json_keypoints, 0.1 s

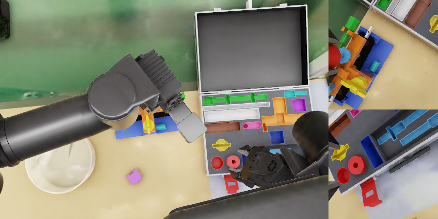R 135 -136 119, 15 20 -97, -77 63 1, 45. L 326 33 164, 0 1 -100, -43 90 1, 35. Camera 190 50 904, 15 -3 -99, -22 -98 0
{"right": {"points": [116.9, -159.7, 234.9, 160.8, -156.3, 118.5, 110.1, -114.9, 119.1]}, "left": {"points": [326.4, 31.4, 284.4, 314.5, 57.8, 164.7, 338.0, 7.8, 164.1]}}

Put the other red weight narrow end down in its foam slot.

{"right": {"points": [124.7, -172.8, 253.8, 174.2, -156.1, 139.9, 114.8, -115.2, 143.0]}, "left": {"points": [322.5, 46.5, 291.5, 322.2, 39.7, 171.3, 330.3, 21.6, 173.9]}}
